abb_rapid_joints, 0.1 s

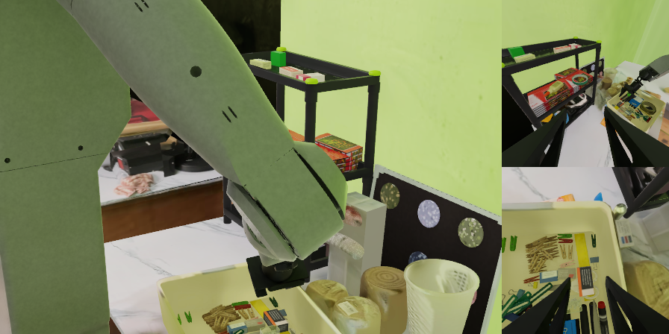R joints -23 -46 75 92 -21 -22 11, 412 -81 98, 28 51 -81, 94 -32 12, 48. L joints -52 53 28 -116 48 -6 41, 387 372 452, 64 -74 -21, -75 -66 1, 51. Camera -230 -984 743, 51 79 -34, 84 -55 0
T_ROB_R: MoveAbsJ [-23.1,-45.9,74.7,92.3,-20.5,-21.6,11.4], vmax, fine, tool0;
T_ROB_R: g_MoveTo 48.4;
T_ROB_L: MoveAbsJ [-52.4,53.0,28.5,-116.3,48.4,-5.5,41.5], vmax, fine, tool0;
T_ROB_L: g_MoveTo 50.5;

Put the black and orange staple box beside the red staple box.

T_ROB_R: MoveAbsJ [-22.7,-45.3,75.1,90.8,-19.8,-20.2,10.9], vmax, fine, tool0;
T_ROB_R: g_MoveTo 49.3;
T_ROB_L: g_MoveTo 51.6;
